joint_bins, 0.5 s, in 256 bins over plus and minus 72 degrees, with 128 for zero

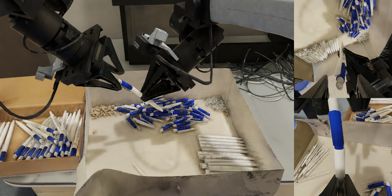R joints 23 134 121 -77 -57 -82, 363 -25 144, -33 77 -55, 94 32 -12, 8. L joints -31 107 100 -54 26 -111, 350 33 201, 14 -60 -79, 93 -19 31, 34. Camera -34 -11 492, 74 -3 -67, -7 -100 -3

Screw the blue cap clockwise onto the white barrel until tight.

128 128 129 128 129 127 0 128 128 128 128 128 128 27
